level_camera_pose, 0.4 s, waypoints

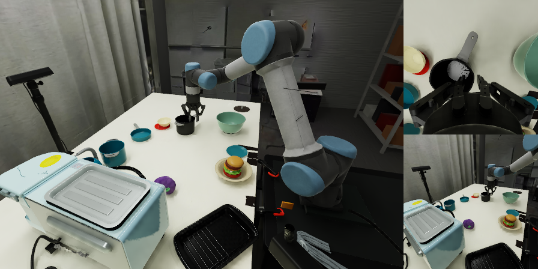R -44 518 1050, 0 100 1, 99 0 -15, 32. Camera 608, 0 51 86, 100 0 0
R489629513500600501599500485032

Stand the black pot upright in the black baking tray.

R489634512501600500599499485000
